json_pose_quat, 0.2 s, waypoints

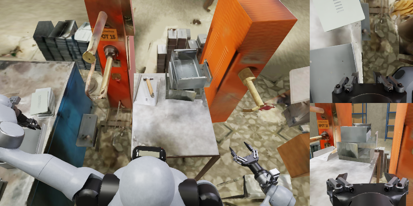R 298 -453 216, 90 35 -26, 36 -93 0, 90. L 365 714 140, 5 -12 -99, 2 -99 12, 35. Camera -100 -20 1181, 56 2 -83, 5 -100 1
{"right": {"position": [0.298, -0.453, 0.216], "rotation": [0.112, -0.781, -0.146, -0.597], "gripper": 0.090}, "left": {"position": [0.365, 0.714, 0.140], "rotation": [0.060, 0.998, 0.013, 0.024], "gripper": 0.035}}

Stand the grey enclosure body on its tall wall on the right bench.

{"left": {"position": [0.336, 0.723, 0.131], "rotation": [0.033, 0.998, 0.040, -0.019]}}
